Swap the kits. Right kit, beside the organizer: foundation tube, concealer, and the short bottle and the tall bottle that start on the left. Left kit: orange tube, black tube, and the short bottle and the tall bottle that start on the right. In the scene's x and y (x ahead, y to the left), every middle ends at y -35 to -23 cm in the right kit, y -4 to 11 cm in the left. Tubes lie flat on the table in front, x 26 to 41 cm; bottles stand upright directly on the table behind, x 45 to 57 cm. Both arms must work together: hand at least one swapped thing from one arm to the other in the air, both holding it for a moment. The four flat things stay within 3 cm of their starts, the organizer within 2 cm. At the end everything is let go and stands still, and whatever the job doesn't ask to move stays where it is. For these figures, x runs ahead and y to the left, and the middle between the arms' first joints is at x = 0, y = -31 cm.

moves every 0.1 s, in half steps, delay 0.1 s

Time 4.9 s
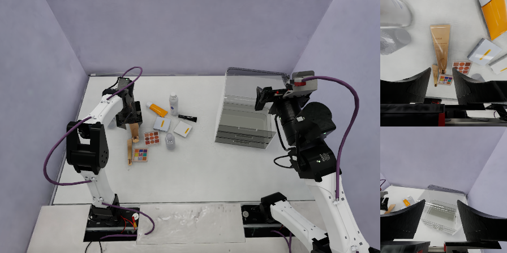C559 R561626365490495599599496510087 L437719388494596528598500520059

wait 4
L499504503
L498512505502498499500
L497530511502496499500
L495546516502494499500
L495558516
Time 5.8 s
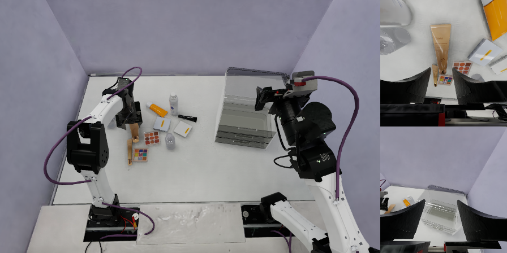C559 R561626365490495599599496510087 L437720389494596528598500522059

L496566514
L497562506
L498554505
L497542504
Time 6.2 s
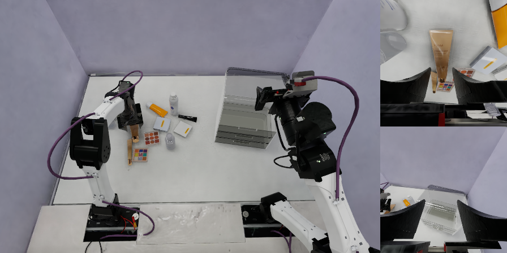C559 R561626365490495599599496510087 L436728391494596527597500523059

L499532503
L499524498
L500520496
L498520492
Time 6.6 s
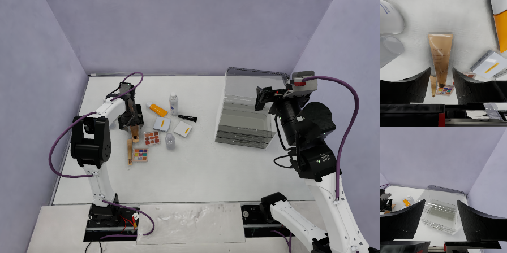C559 R561626365490495599599496510087 L436730392494596529597499523059

L498520492
L499520489
L499520489
L499520489
L499520489
L499520489
L500516491
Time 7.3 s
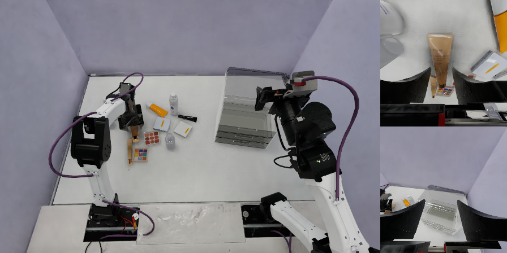C559 R561626365490495599599496510087 L436731392494595529597499523059

L499508498
hold
hold
hold
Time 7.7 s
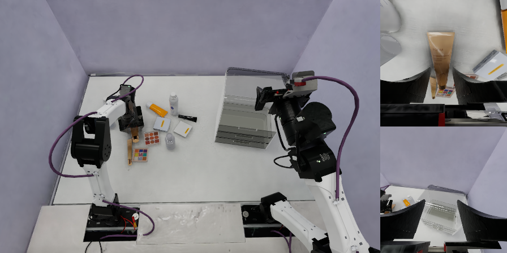C559 R561626365490495599599496510087 L436733391494596528597500523059

hold
hold
L499500498500500500460
L499502498498500501460
L499500498498500501460
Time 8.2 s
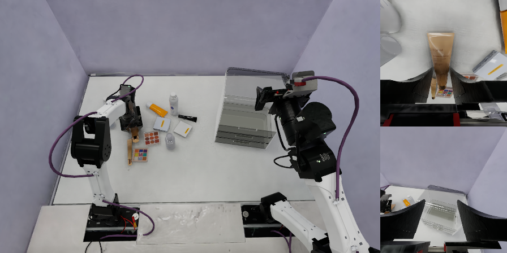C559 R561626365490495599599496510087 L436733391494596528597499523043

L499500498498500501462
L499500498498500501462
L499500498498500501462
hold
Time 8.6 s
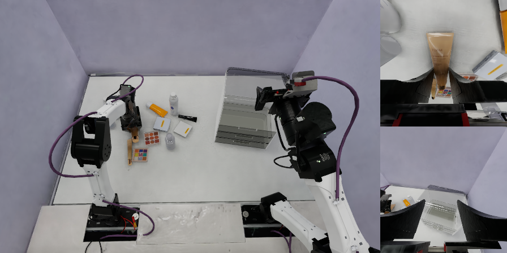C559 R561626365490495599599496510087 L436733391494596528597499523039

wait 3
L500492500503500501490
L499482503
L499470503504500500490
L500458504507500501490
L501434502507500501490
L501412502507500501490
L515374498509504500490
L530340501513506499490
L560314489515514498490
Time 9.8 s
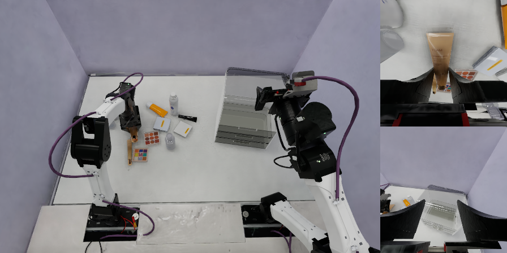C559 R561626365490495599599496510087 L436728390493597525597501523039

L587304475515520498490
L618316453511528499490
L630332437506530499490
L638364428502532499490
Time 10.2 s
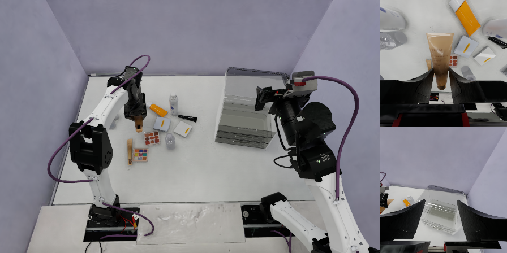C559 R561626365490495599599496510087 L447706390497595531599499515039

L644388425500532500490
L653432425499534503490
L661470427497536504490
L659522433496536505490
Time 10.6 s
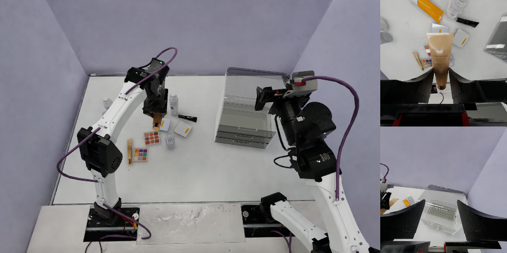C559 R561626365490495599599496510087 L475688380505594532600497493039

L657550441497534504490
L634580458501528502490
L619598475508522498490
L586618494511514494490
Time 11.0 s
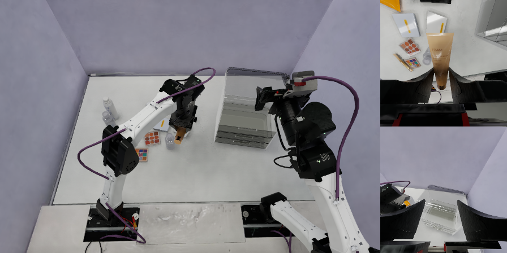C559 R561626365490495599599496510087 L498700368507597524596500472039

L560628506511508494490
L540614519512502493490
L536596524515502490490
L534568525517502489490
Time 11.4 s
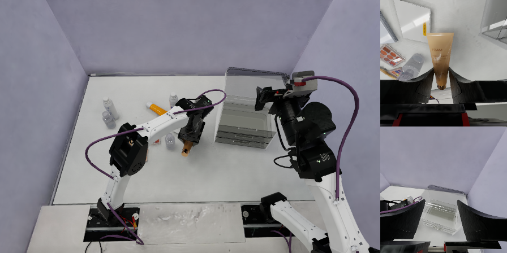C559 R561626365490495599599496510087 L504722365505598521595502468039

L530548522517502489490
L528528521515502490490
L523518517513500491490
L518508513511500494490
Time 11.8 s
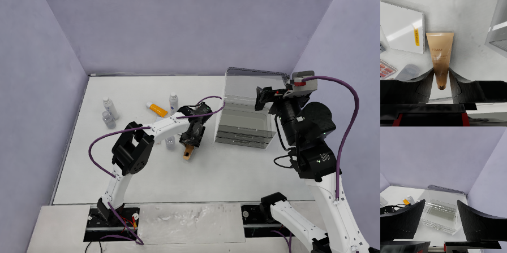C559 R561626365490495599599496510087 L505731367507597523595501468039

L516504507509502495490
L515500506509502495490
L514498504507502496490
L510498501505502497490
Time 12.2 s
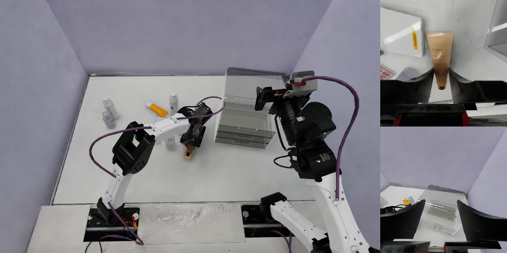C559 R561626365490495599599496510087 L506733368509597525595500468039

L510498501505502497490
L510498501505502497490
L512498500505502497490
L512498500505502497490
L512498500505502497490
L512498500505502497490
L512498500505502497490
L508498502505502497490
L507498501
L506498499
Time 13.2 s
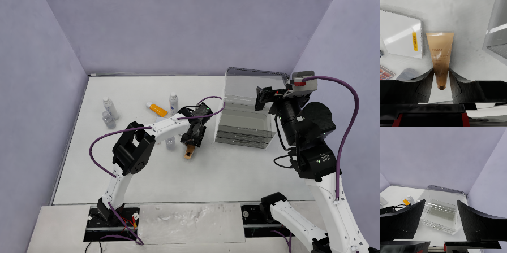C559 R561626365490495599599496510087 L507733368509596526595500468039

L505498497
L504498498
L503498496502500499538
L503498496502500499538
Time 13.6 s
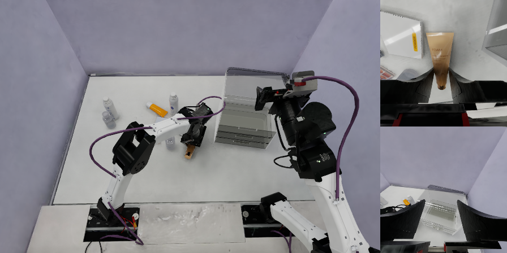C559 R561626365490495599599496510087 L507733368509596526595500468040

L503498496502500499535
L503494496
L503492496
L501492497
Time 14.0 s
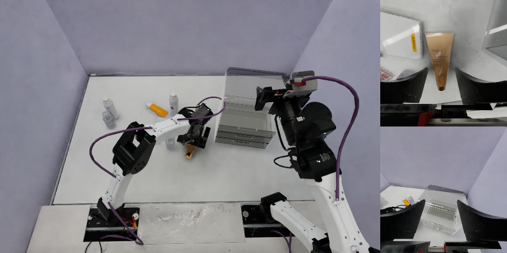C559 R561626365490495599599496510087 L507733368510596527595499468076

L499492498
L497492499
L497492499
L498484501502500499500
L501474502504500495500
L501460502504500495500
L501446502506500494500
L499422498506500494500
L496400493506500494500
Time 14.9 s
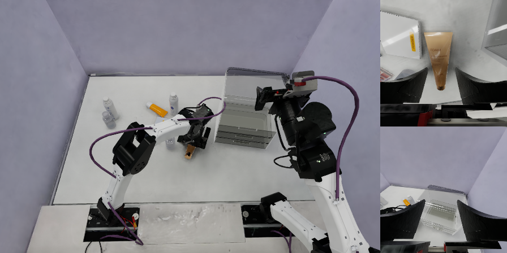C559 R561626365490495599599496510087 L507733368510596527595499468076

L492368490506500494500
L492340493508502493500
L476322518514502492500
L455320539521504493500
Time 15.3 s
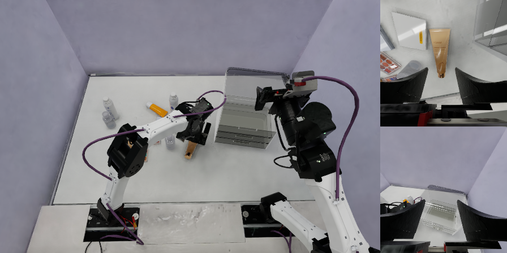C559 R561626365490495599599496510087 L507719367512595529595498468076

L428340572528506493500
L403362606535508492500
L392396631539508492500
L397418644545512491500
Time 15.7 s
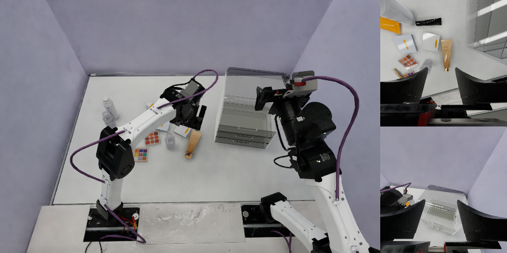C559 R561626365490495599599496510087 L499699378517590540595497468076

L422444637547518486500
L442464623546522484500
L461476599539520488500
L477474586536520487500
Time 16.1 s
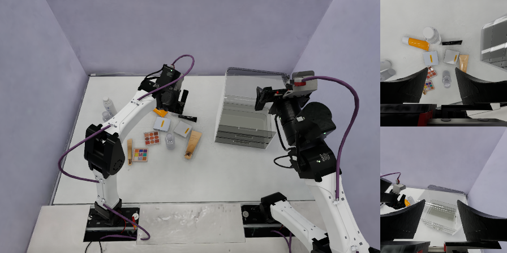C559 R561626365490495599599496510087 L484697396519582554595499467076

L493466566532518487500
L498466549525516488500
L500466532520512491500
L501464522517510493500
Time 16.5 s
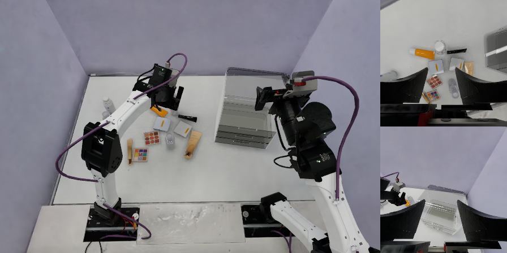C559 R561626365490495599599496510087 L481698404524576560593499463076

L500468516513508495500
L498466513511508496500
L498466513511506494500
L497468511511506494500
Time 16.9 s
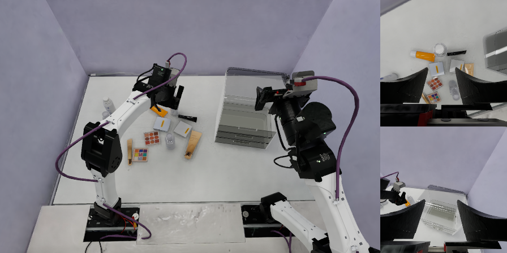C559 R561626365490495599599496510087 L482697405525575561593500462076

L499468510511506494500
L497468511511506494500
L497468511509506495500
L497466511509506495500
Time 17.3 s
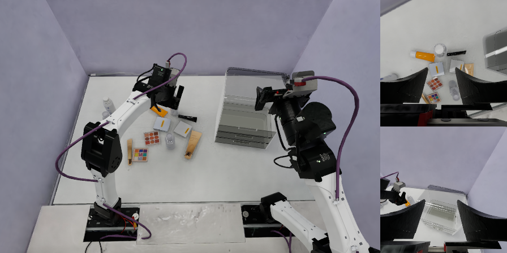C559 R561626365490495599599496510087 L482698405526575561592500462076

L497466511509506495500
L497466511509506495500
L497466511509506495500
L497466511509506495500
L496468509510504497500
L499468510510504497500
L502470508510502497500
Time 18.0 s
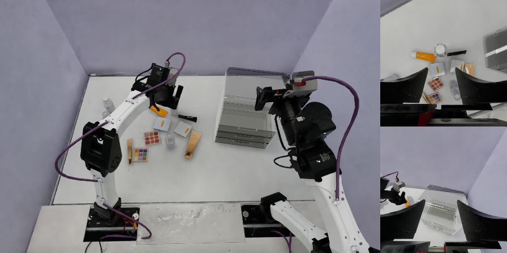C559 R561626365490495599599496510087 L481697405527574561592499460076

L504474507509502495500
L504478507507500496500
L503480505507500496500
L502480504505500497500
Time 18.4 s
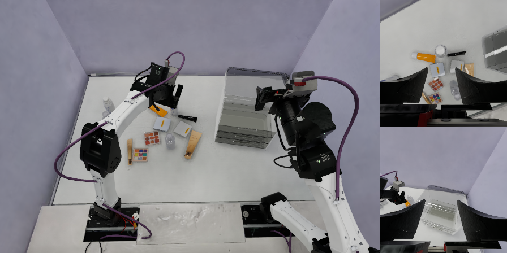C559 R561626365490495599599496510087 L481696405528573562591499460076

L502482504505500497500
L502482504
L502482504
L502482504
L502482504
L502484504
L502490508
L504496511
L509520525
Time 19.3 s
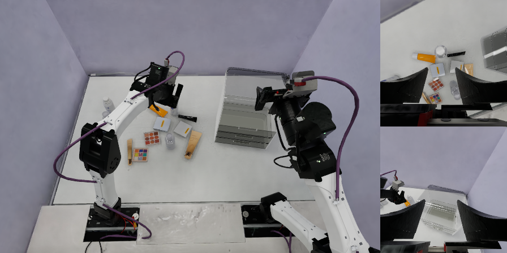C559 R561626365490495599599496510087 L481695406528572563591499460076

L513540536
L516566550
L520594562
L521604559
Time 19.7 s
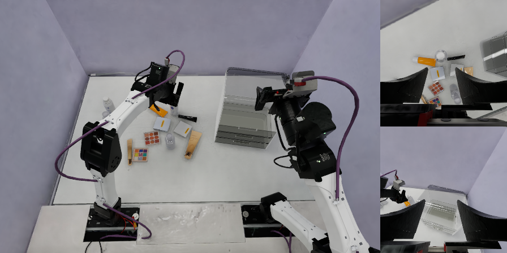C559 R561626365490495599599496510087 L483697409529570565591499460076

L521594555
L518566545
L519544542
L515530535
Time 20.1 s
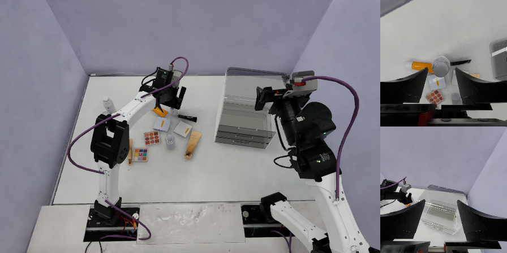C559 R561626365490495599599496510087 L484709415528572563592499460076

L511530528
L508530518
L506530515
L505530513
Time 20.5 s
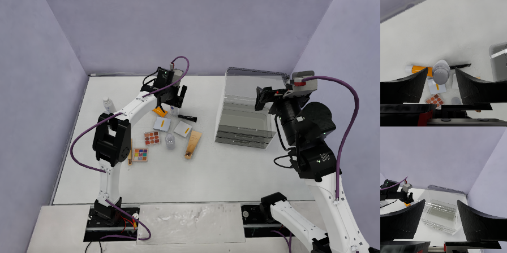C559 R561626365490495599599496510087 L486710417529571565592499460076

L504528511
L504528511
L503530510
L503530510
L503530510
L503530510
L503530510
L503530510
L503530510
L503530510
L503530510
L503530510
L502528508
L501520502
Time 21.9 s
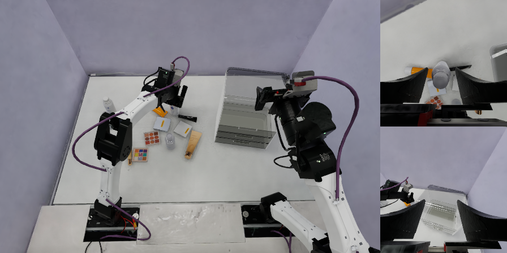C559 R561626365490495599599496510087 L486712418529571564591499460076

L501504502
L501494502
L501492502
L501492502
L501492502
L500494500
L500494500
L500494500
L500494500
L500494500502498499460
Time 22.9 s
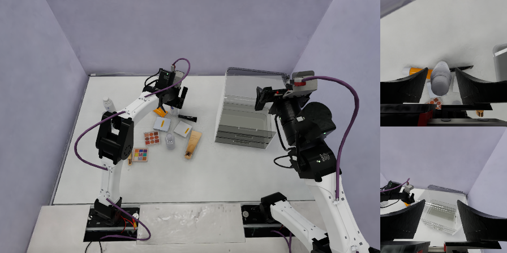C559 R561626365490495599599496510087 L486714419529572563591499460076

L500494500502498499460
L500494500500498500460
L499496498500498500460
L497494499500498500460
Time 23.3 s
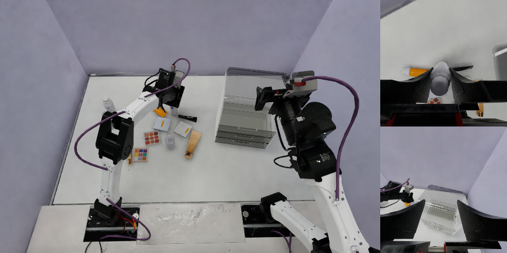C559 R561626365490495599599496510087 L486714419529572564591499459044

L499496498500498500460
L499496498
L499494498
L499496498
L500494500
L499494498
L499494498
L499494498
L499494498
L499494498
L499496498
L499496498
L499496498
L500496500
L499496498
L499496498
L499496498
L500496500
L500496500
L500496500
L500496500
L500496500
L500496500
L500496500
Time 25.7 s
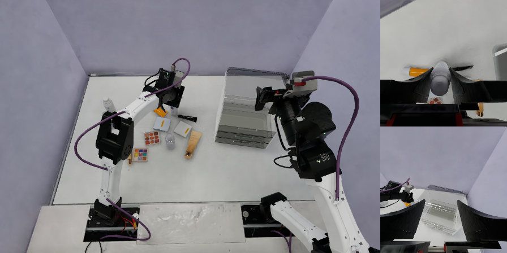C559 R561626365490495599599496510087 L486714419529572563591499460044

L500496500
L500496500
L501484502504500498490
L501470502506500499490
L501456502508500498490
L500442500510500497490
L500422500510500497490
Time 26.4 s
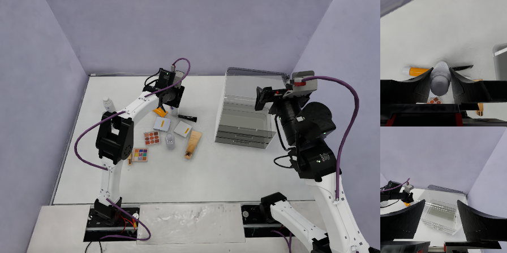C559 R561626365490495599599496510087 L486714418529572563591499460044

L500402500510500497490
L485376502511494496490
L471362502511488496490
L430376502507474496490
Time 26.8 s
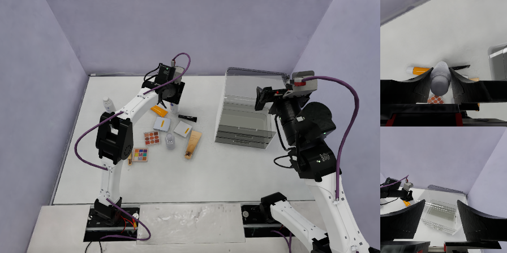C559 R561626365490495599599496510087 L486706419529572564592499460044

L393390504505460497490
L354422510504444498490
L331448513502436499490
L328476515502430499490
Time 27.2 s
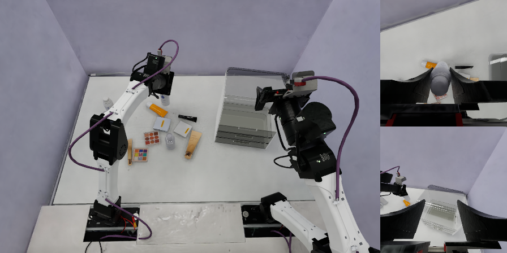C559 R561626365490495599599496510087 L472696423517571568597499476045

L331498516502430499490
L345520513502434499490
L356544509502438499490
L381560508502448499490
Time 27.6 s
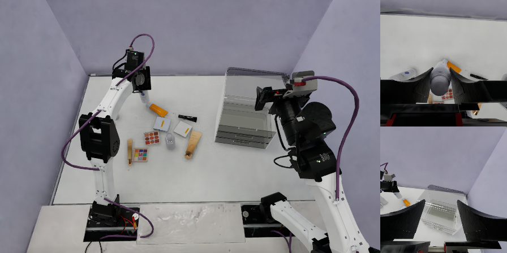C559 R561626365490495599599496510087 L446697427494572569600499509045

L402566513503454501490
L433564514505466502490
L454568516505476502490
L473568508503484501490
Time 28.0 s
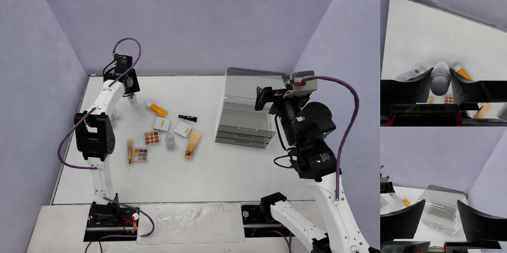C559 R561626365490495599599496510087 L432704429480573566595499530045

L483556507503490501490
L488540507504492503490
L489530506504492503490
L490522503504494503490
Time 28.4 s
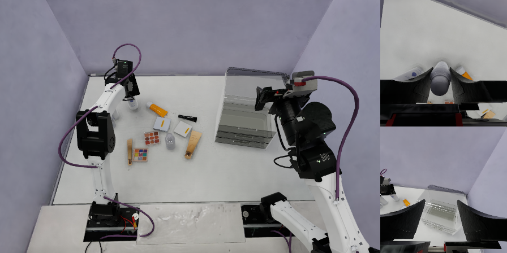C559 R561626365490495599599496510087 L430711430479573565595499532045

L491524500502494504490
L491524496501494502490
L491522496499494503490
L491522496499494503490
